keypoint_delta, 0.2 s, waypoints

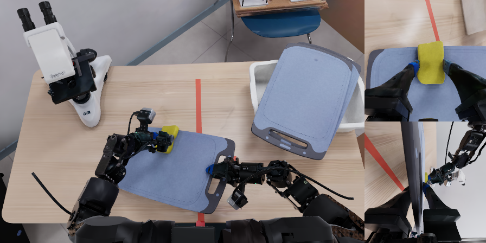R 29 855 216, -90 41 16, -39 -91 16, 7. L -108 908 345, 52 76 39, 85 -42 -31, 51. Camera 994, -5 91 40, 100 6 0

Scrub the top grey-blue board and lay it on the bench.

R499499499496491503502504500 L468518508453526514521491483
